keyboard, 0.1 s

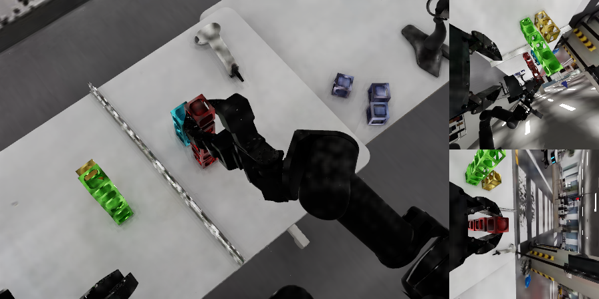R -47 904 431, -51 50 70, 81 0 59, 44. L -185 964 116, 68 24 69, 48 -86 -18, 73. Camera 1167, 0 93 36, 100 0 0

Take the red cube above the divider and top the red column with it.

R> d1 f2 w1 x44
